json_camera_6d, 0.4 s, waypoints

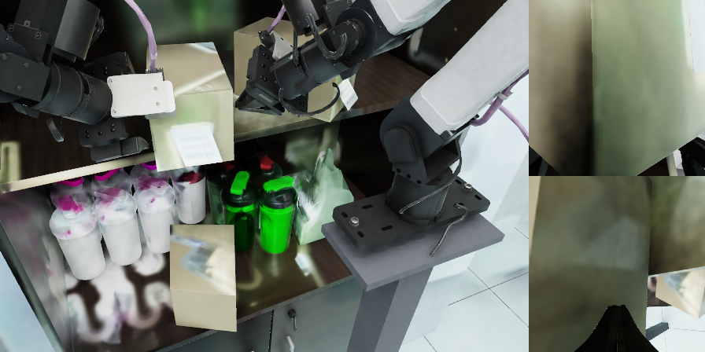R -33 -112 652, -69 25 69, 72 35 60, 0. L -188 -88 624, 30 6 95, 16 98 -11, 85. Camera 830, 3 -79 -61
{"right": {"position": [-0.033, -0.112, 0.652], "rotation": [0.089, -0.906, 0.414, 0.723, 0.345, 0.599], "gripper": 0.000}, "left": {"position": [-0.188, -0.088, 0.624], "rotation": [0.942, -0.184, -0.282, 0.158, 0.981, -0.114], "gripper": 0.085}}

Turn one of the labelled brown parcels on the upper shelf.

{"right": {"position": [-0.007, -0.073, 0.638], "rotation": [-0.241, -0.904, 0.354, 0.837, -0.008, 0.548], "gripper": 0.000}, "left": {"position": [-0.187, -0.091, 0.623], "rotation": [0.940, -0.174, -0.293, 0.150, 0.983, -0.102], "gripper": 0.084}}
